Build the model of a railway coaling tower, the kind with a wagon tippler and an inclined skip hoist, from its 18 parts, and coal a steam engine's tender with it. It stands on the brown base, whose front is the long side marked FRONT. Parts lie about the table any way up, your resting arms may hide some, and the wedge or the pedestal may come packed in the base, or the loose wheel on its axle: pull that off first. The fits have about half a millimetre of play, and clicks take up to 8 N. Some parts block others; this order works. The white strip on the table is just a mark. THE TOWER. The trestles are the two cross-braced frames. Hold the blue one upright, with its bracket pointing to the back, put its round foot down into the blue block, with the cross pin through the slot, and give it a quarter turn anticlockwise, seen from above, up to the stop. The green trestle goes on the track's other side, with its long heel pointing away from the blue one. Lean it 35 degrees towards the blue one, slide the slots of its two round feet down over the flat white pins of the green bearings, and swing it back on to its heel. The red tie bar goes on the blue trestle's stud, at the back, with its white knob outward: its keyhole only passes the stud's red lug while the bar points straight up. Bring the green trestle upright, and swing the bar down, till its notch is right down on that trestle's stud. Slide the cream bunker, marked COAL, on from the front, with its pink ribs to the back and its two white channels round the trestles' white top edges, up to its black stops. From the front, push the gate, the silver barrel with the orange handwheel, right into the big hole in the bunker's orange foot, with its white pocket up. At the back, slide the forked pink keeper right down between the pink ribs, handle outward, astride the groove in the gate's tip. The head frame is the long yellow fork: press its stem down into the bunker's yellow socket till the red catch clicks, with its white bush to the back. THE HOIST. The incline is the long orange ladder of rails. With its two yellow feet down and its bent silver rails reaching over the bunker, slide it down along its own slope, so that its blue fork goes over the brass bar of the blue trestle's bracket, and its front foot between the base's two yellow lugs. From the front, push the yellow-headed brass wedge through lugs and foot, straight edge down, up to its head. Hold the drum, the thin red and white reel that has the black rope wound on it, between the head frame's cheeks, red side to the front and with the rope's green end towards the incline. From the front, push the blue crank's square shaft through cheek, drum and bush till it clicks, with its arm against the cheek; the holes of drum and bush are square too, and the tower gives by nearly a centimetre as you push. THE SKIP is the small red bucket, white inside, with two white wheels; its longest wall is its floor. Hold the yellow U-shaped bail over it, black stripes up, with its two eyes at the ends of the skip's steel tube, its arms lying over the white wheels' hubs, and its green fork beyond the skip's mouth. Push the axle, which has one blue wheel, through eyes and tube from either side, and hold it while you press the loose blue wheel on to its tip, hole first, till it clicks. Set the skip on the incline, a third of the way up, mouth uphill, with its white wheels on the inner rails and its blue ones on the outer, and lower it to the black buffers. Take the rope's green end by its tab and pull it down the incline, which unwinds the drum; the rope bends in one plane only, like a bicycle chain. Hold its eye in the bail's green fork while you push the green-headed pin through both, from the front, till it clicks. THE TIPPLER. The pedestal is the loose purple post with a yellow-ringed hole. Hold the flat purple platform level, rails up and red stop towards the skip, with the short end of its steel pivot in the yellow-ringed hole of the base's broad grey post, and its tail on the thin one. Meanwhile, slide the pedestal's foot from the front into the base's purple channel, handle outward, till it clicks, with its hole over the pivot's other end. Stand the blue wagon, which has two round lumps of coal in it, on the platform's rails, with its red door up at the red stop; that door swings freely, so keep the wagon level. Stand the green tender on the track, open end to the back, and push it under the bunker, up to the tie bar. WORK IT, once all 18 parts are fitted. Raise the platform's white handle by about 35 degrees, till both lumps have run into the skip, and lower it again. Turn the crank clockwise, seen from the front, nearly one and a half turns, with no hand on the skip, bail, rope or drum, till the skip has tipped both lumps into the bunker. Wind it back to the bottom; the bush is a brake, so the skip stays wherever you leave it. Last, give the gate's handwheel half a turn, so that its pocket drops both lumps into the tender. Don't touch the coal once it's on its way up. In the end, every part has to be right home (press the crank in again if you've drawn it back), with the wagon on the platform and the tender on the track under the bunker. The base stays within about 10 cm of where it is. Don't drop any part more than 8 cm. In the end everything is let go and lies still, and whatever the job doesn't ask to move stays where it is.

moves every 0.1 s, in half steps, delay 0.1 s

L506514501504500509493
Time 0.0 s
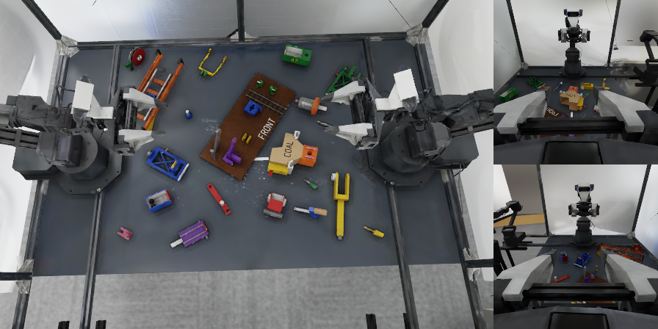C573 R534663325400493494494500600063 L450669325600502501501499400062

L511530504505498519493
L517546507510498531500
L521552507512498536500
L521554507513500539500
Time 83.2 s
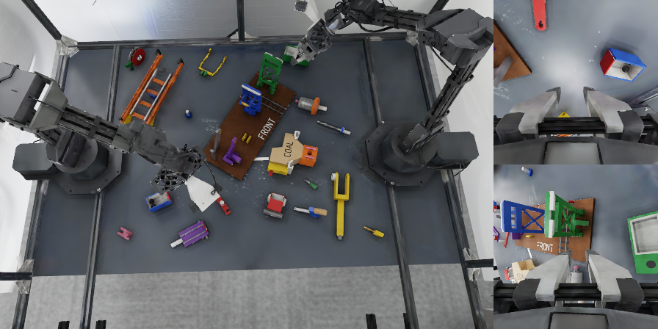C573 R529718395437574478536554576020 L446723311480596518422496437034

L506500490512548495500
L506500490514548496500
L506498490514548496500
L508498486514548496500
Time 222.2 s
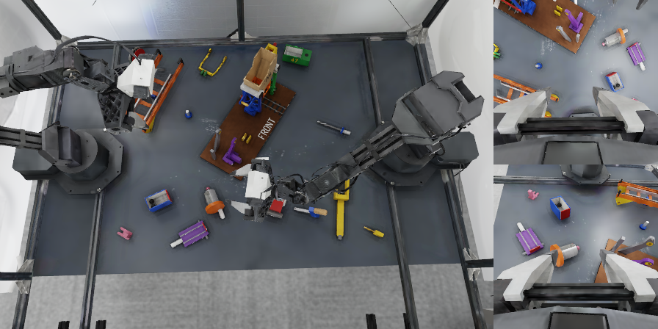C573 R482711298413545520514484598062 L437678332536593497495499400062

R492412493491500504500 L538512478496528507500
R495408488490498506500 L537512475495528504500
R498406487490496506500 L535514474493528505500
R499402486488494505500 L536514472493526505500
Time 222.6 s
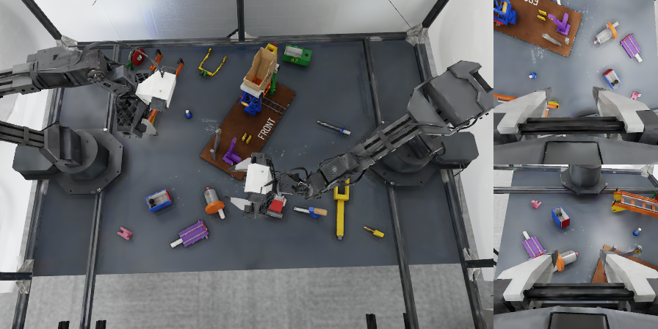C573 R483697298413547519513486598062 L444682329529595488476495403062

R502400480486492508500 L536514472494526503500
R502398476484488512500 L536516472494528503500
R503394474486486513500 L535518469492530502500
R500422479490488510500 L524508477495520502500
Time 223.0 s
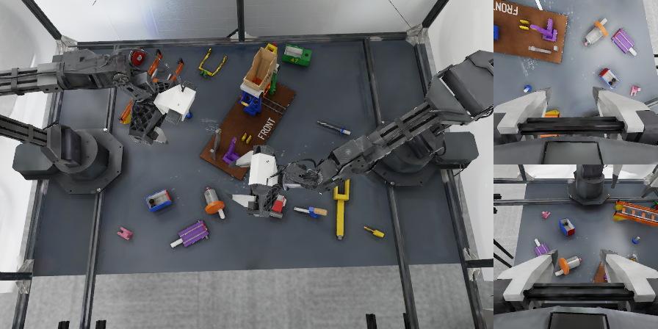C573 R484683295412545511508491599062 L450687325522596480461490408062

R500424475488486514500 L525510475493518501500
R500416470485484519500 L529514473493524501500
R502402467483480522500 L532520467492528502500
R507398463484476525500 L536526465490530501500
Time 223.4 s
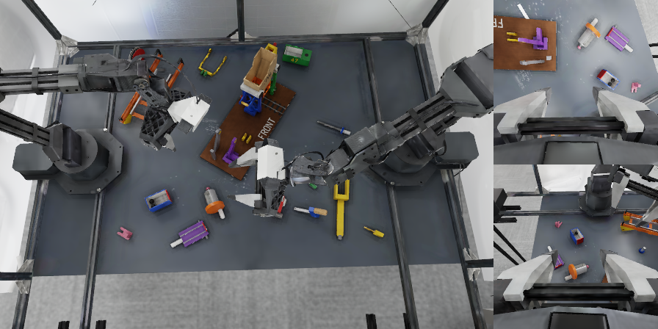C573 R485673291408539501500497600062 L455692321516595474450485415062

R511400460484474525500 L539532460487532502500
R511416465486478522500 L533522466488526500500
R517422466486476522500 L532526463488528500500
R523420458486472522500 L534532459486532501500
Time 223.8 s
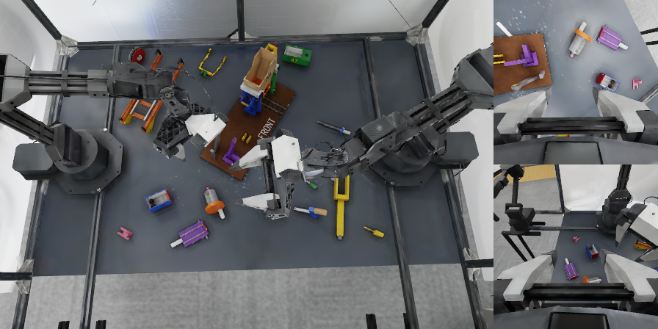C573 R488660285405527486486504599062 L461699316508594466436479426062

R522436464488476516500 L528526463488526500500
R531444465490474513500 L527530460487526499500
R539446460489470512500 L530538455485530498500
R536454465490474510500 L524530461487524499500
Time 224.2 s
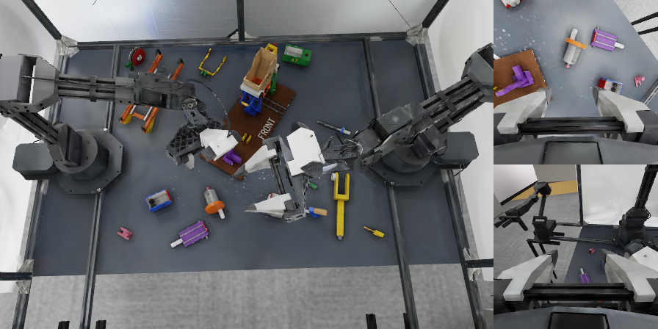C573 R493649279406518470471508595062 L466707311499591459425472440062

R540460465492472509500 L523530458485526498500
R549464461494468506500 L524538456483528497500
R547466465492472509500 L521534459485524498500
R527480476493482505500 L511512472490514497500
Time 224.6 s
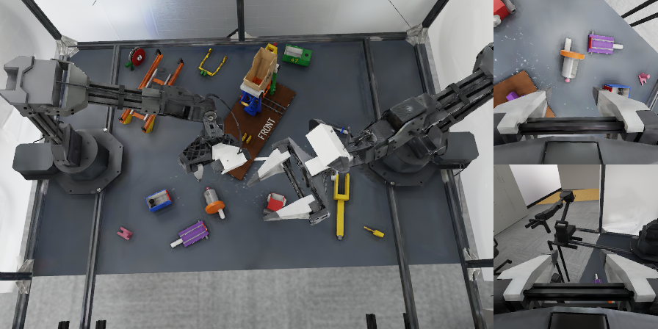C573 R501643274411511455456509589062 L470717305490587452417466455062

R511492485496492503500 L507492483493506496500
R502498492 L503484490496502495500
R501496494 L502482492
R501494494 L502482492
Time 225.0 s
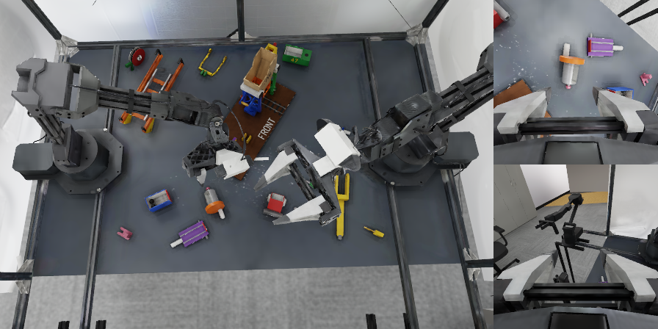C573 R502643273413510453453509588062 L470718304490587451417466457062

R498496495 L502482492
R498496495 L501484494
R497496496 L502484497
L500488496
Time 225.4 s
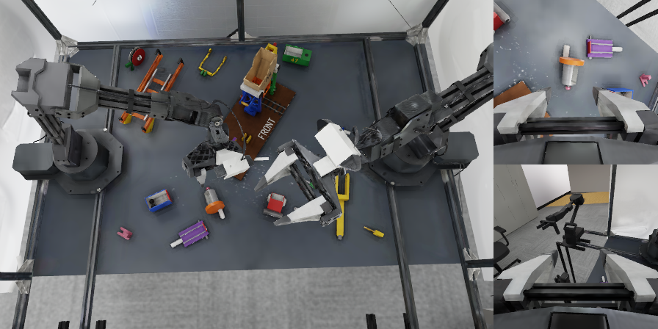C573 R502643272413510452453510588062 L471717303490586450416466457062

L501490498
L500494500
hold
hold
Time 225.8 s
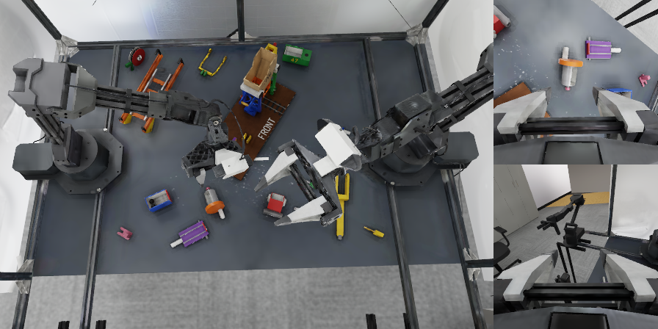C573 R502642272413509452452510587062 L471716303491586450416467458062

hold
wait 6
R513496498500494500500
R524490493500490500500
R548478483498478503500
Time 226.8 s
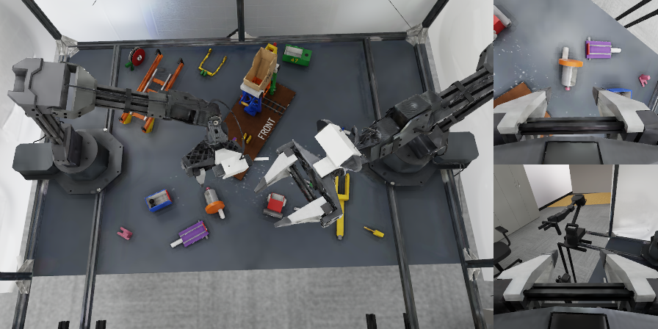C573 R503642271414509450451510586062 L471716303491586450416467458062

R566470477500470504500
R559476480503474506500
R563490482505474503500
R571498480505472498500
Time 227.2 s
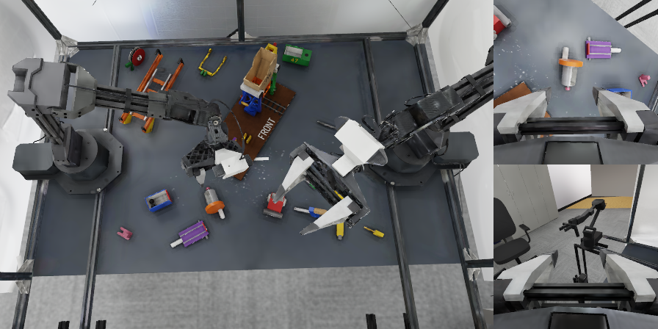C573 R513636266424505435436509576062 L471716303491586450416467458062

R562502484505476496500
R565512490508476493500
R573524493511474488500
R562522496510480490500
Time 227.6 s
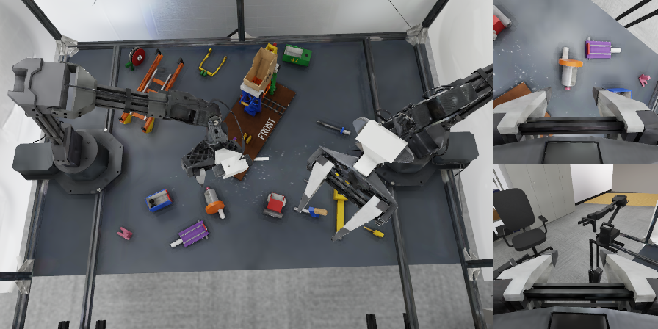C573 R526636263437510423424509564062 L471716303491586450416467458062

R561532502515482485500
R565542507520482481500
R552540509516486484500
R549548518520492481500
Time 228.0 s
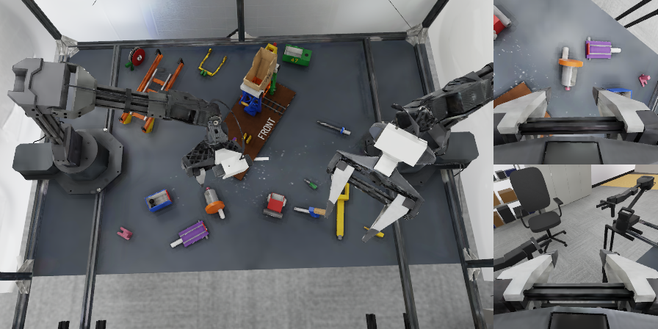C573 R537640263448523418417509555062 L471716303491586450416467458062

R553556525524494477500
R541548521520496481500
R537552528522500480500
R539560538524504477500
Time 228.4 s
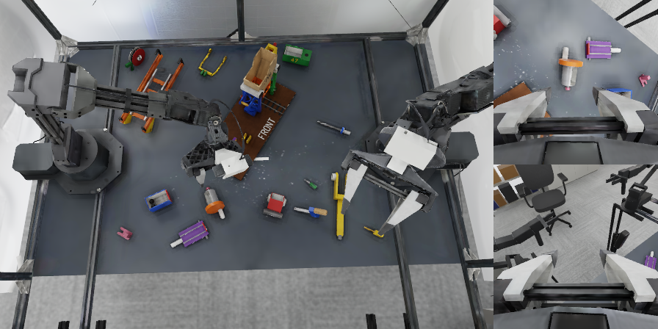C573 R544646267453538420417512554062 L471716303491586450416467458062

R531550531520504481500
R528552536522506480500
R530560544526510478500
R523548536519508483500
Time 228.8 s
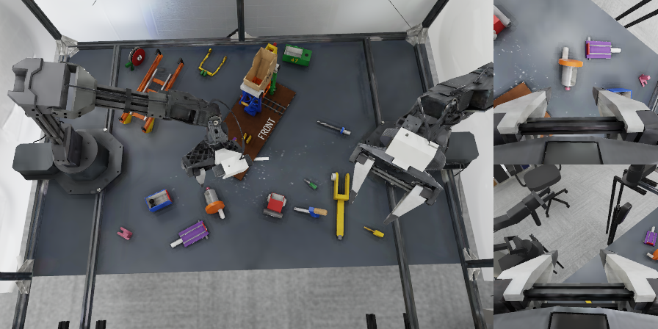C573 R550653272456552427419513558062 L471716303491586450416467458062

R522548542521512482500
R523554554523518479500
R516544541519514483500
R516544546519516486500
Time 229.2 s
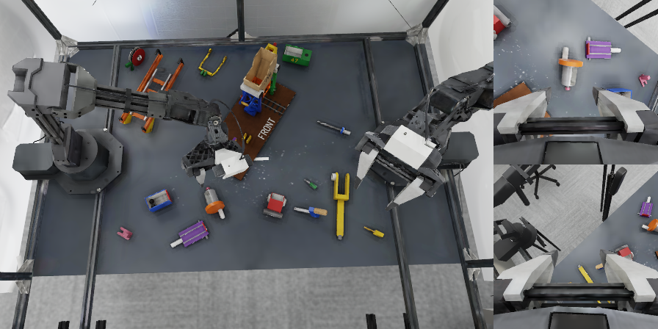C573 R555660281457567439426512566062 L471716303491586450416467458062

R518548558524522481500
R512536544517516486500
R512538548518520487500
R513538555519524486500
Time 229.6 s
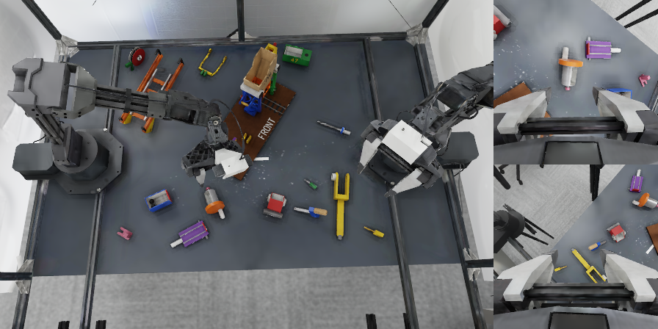C573 R558664290456576452434509574062 L471716303491586450416467458062

R510534544516520488500
R508530539513518489500
R507528541512518491500
R505526540512518491500
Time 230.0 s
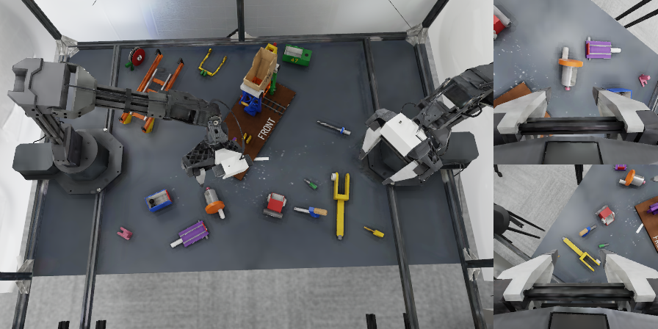C573 R560667297455582463443506582062 L471716303491586450416467458062

R504524534512518491500
R501522523508514493500
R501520519507510495500
R502520517506510494500
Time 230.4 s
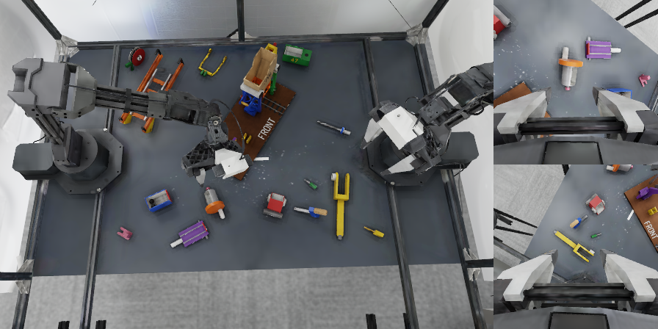C573 R561669303455584471449502586062 L471716303491586450416467458062

R502518517506510494500
R502518517506510494500
R502520517506510494500
R500518516505510496500
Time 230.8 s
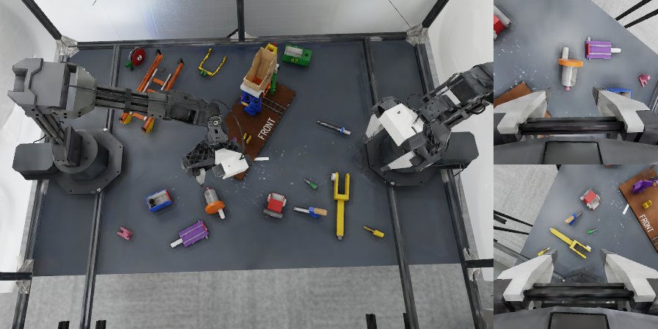C573 R562669305455586475453501588062 L471716303491586450416467458062

R497518510503506495500
R497516505503504495500
R496516503
R496514500
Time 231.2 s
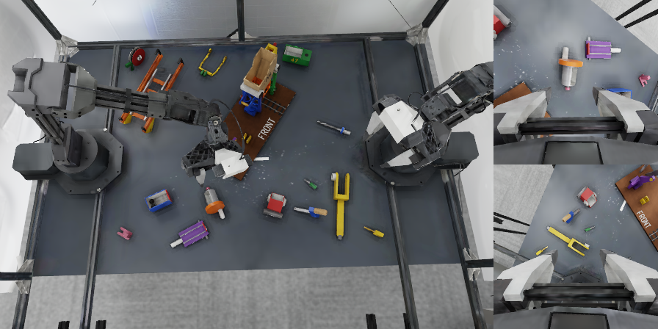C573 R562670307454586477455500589062 L471716303491586450416467458062

R496514500
R496514500
R497512498
R498510499
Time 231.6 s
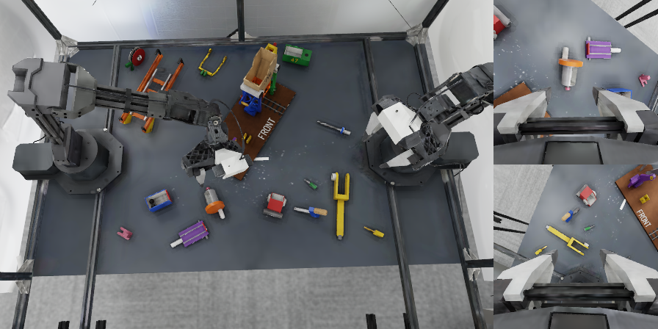C573 R562671307456587478455500589062 L471716303491586450416467458062

R498504499
hold
L507520488496508500500
L513540477491516500500
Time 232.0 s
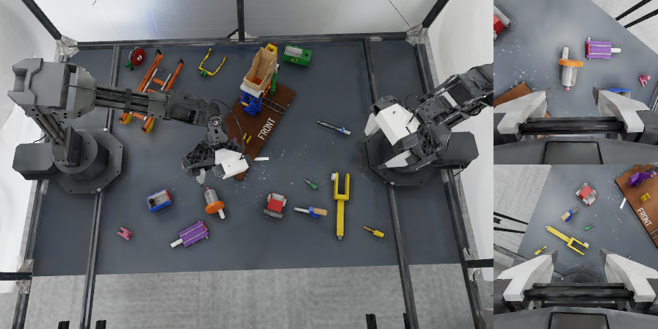C573 R562671307456587478456500590062 L471716303491586450415467459062

L512536479492514502500
L510536478495510502500
L508536477496508500500
L506536476497506501500
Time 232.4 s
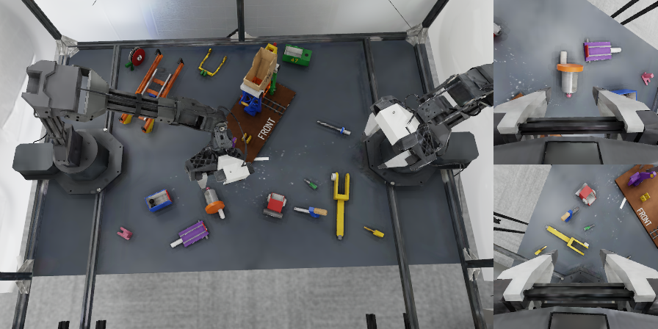C573 R562671307456587478456500590062 L471722299487584447412465467062

L506534478497506501500
L504528481497506501500
L503526486
L503522486497504501500
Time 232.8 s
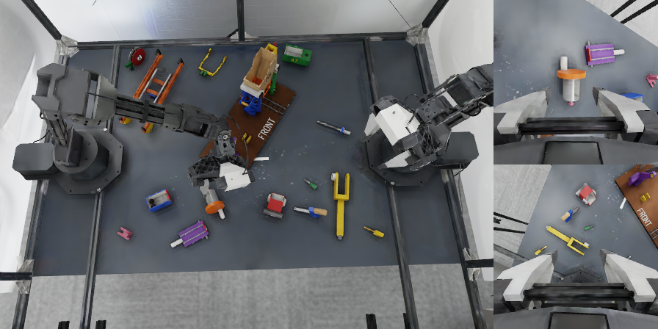C573 R562671306456587478456500590062 L472726297485583447412465469062

L502522488
L502522488
L501520487499504502500
L500516491
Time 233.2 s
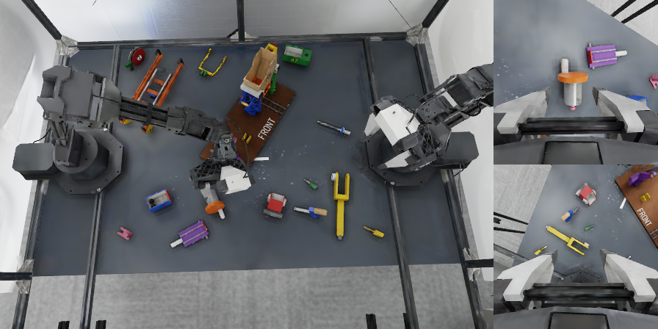C573 R562671306456587478456500590062 L472728295485583446411465471062

L501512494
L500510496
L502508497
L502508497
L502506497
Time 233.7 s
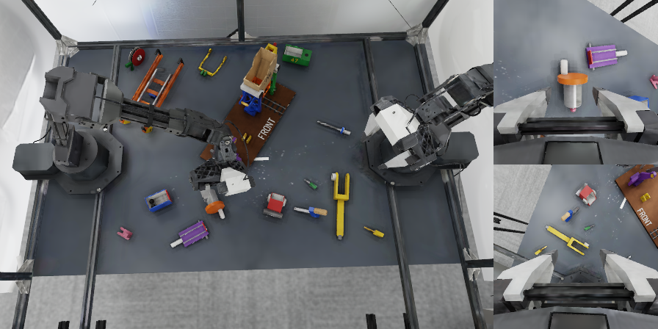C573 R562671306456587478456500590062 L472730295484583446411464471062

L502504497
L502502497
hold
hold
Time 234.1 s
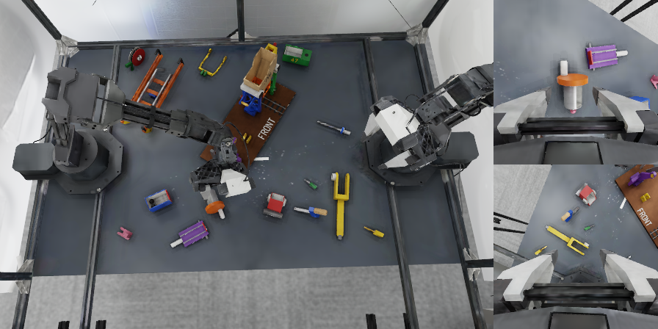C573 R562671306456587478456500590062 L472730294483582446411464472062

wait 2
L498508495
L496518486
L495524481498500499500
L491526479
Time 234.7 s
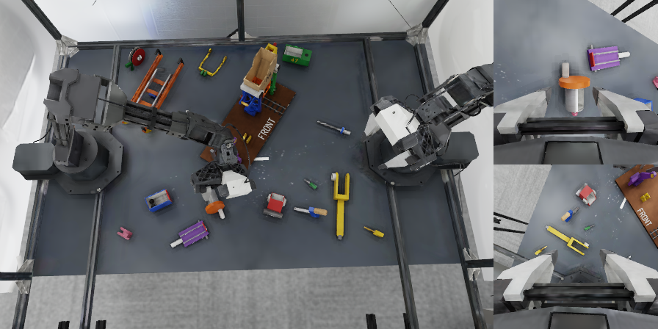C573 R562671306456587478456500590062 L473732292485582446411465472062

L485528482
L486524488
L485520489
L486520492
